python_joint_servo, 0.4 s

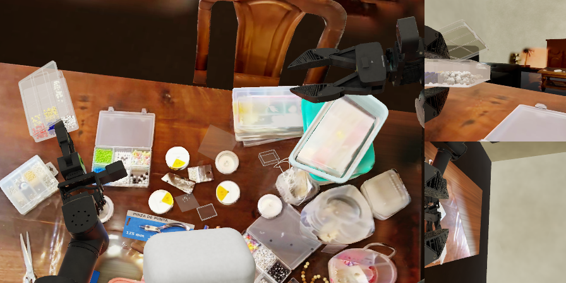R joints 77 -125 -90 -74 -83 10 83, 495 -134 559, -17 97 -18, 99 17 -1, 42. L joints 2 14 -5 -82 -66 30 9, 533 436 66, 88 44 -18, -16 -8 -98, 34. Camera -29 -44 1565, 35 4 -93, 12 -99 0
right.servo_j([1.342, -2.188, -1.569, -1.288, -1.449, 0.169, 1.447])
right.gripper.move(0.042)
left.servo_j([0.039, 0.249, -0.095, -1.435, -1.152, 0.529, 0.152])
left.gripper.move(0.034)

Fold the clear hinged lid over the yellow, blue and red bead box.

left.servo_j([-0.003, 0.278, -0.158, -1.337, -1.062, 0.541, 0.242])
left.gripper.move(0.000)
